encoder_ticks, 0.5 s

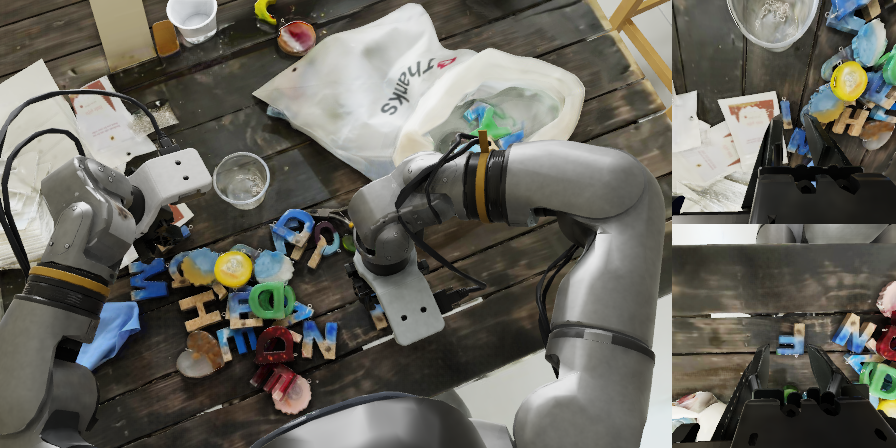R joints -79 -52 91 -4 -4 -38 70, 185 -98 40, -25 -2 -97, -2 100 -1, 41. L joints -72 41 -60 27 -3 43 -76, 348 114 51, 3 -23 -97, -98 -19 1, 22. Camera 84 4 701, 30 -11 -95, -34 -94 0
1147,1455,3083,1997,2003,1619,2846,41,1228,2513,1364,2352,2018,2532,1178,22

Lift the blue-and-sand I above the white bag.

1145,1453,3081,1995,2005,1619,2846,41,1244,2500,1373,2369,2016,2545,1199,22
